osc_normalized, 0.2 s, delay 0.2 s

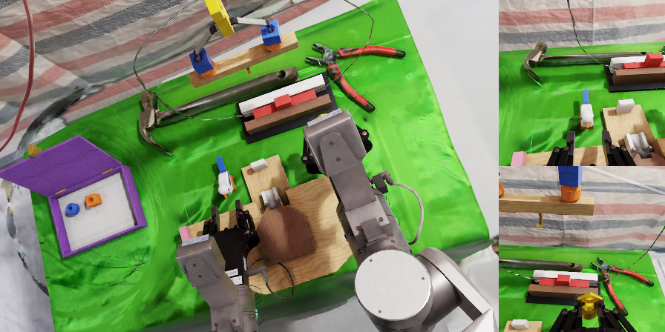R 423 -127 149, 86 3 -51, 5 -100 1, 18. L 359 63 60, 87 -5 -49, -6 -100 0, 33. Camera 278 -105 713, 21 16 -96, -29 -93 -22

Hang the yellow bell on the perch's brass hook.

[0.102, 0.146, 0.046, 0.001, 0.006, -0.019, 1.00, 0.000, -0.002, 0.001, 0.000, 0.000, 0.000, 0.03]
